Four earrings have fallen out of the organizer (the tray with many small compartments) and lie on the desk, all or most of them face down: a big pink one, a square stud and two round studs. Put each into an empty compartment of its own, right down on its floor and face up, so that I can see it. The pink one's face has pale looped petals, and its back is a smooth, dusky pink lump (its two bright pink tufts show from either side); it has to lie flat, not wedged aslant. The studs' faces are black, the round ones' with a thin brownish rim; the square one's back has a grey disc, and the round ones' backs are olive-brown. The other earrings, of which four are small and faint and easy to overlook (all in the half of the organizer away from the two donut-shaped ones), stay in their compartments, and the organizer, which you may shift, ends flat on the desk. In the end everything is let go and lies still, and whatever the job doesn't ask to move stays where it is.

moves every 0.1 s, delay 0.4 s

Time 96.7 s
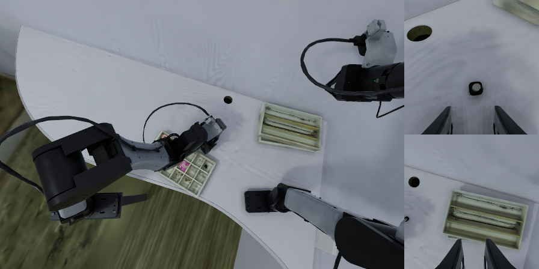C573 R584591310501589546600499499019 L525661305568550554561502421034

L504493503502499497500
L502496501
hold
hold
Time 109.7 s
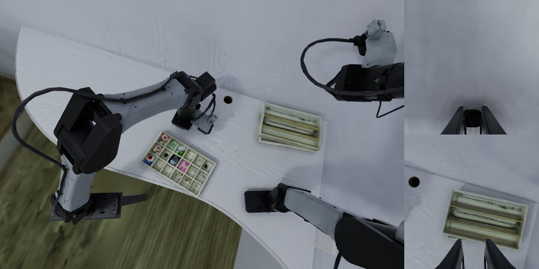C573 R584591310501589546600499499019 L496666311500600500461500408014

hold
hold
L505492493500501500500
L511484487500502500500
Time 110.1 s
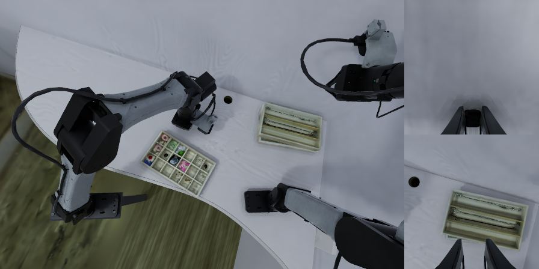C573 R584591310501589546600499499019 L496666311500600500461500408014

L521472470500504500500
L529460455500506500500
L526459450500506499500
L518460454502504497500
L509466461502502496500
L501477474
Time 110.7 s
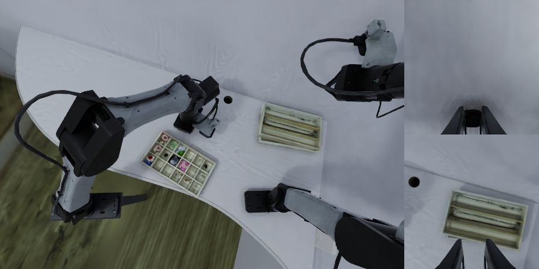C573 R584591310501589546600499499019 L499665306497600499458498409014

L501483479
L502486480501499497500
L502485479502500497500
L506482481502501495500
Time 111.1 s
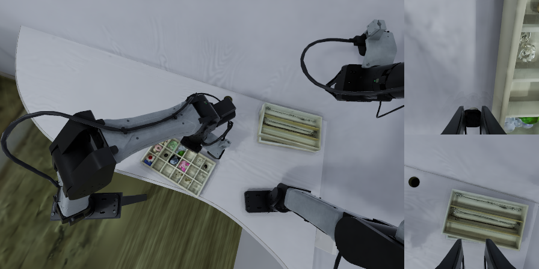C573 R584591310501589546600499499019 L504658290497600499450498413014

L508481490503500494500
L505485496503500494500
L502489498502500495500
L500491499502500496500
